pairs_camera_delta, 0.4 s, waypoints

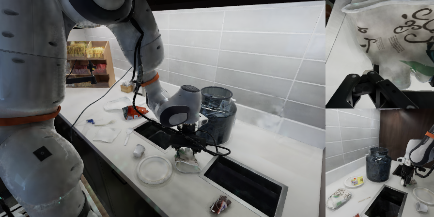R 108 216 752, 3 84 54, -97 -10 22, 67. Camera 570, -1 -87 -49

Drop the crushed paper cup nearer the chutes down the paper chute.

position x=+1 y=-13 z=-3 rotation rx=-0.3 ry=+2.6 rz=+2.0 grip=-41
